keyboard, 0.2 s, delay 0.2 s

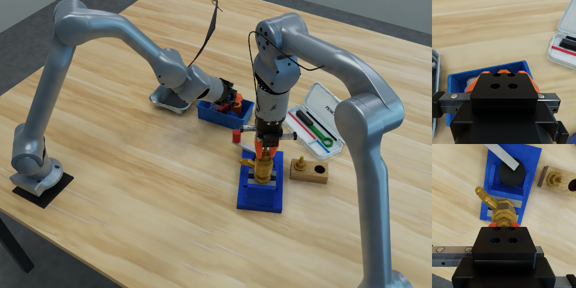R 113 710 620, 0 100 0, 100 0 7, 20. L 49 770 899, 44 67 60, 80 0 -59, 40. Camera 863, 0 74 68, 100 0 0

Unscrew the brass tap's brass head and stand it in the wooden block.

R> w1 q15 x20
